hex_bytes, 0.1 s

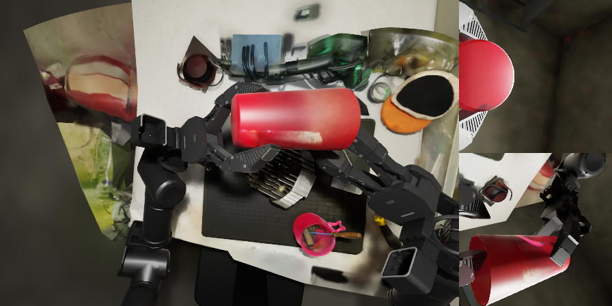R 116 387 15, -77 18 62, 24 -81 54, 45. L 23 307 42, 82 -52 24, 12 -25 -96, 82. Camera 713, -12 99 -3, 99 12 0

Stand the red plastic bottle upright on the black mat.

7FE7FF81980080080096A8008008008008008009F3
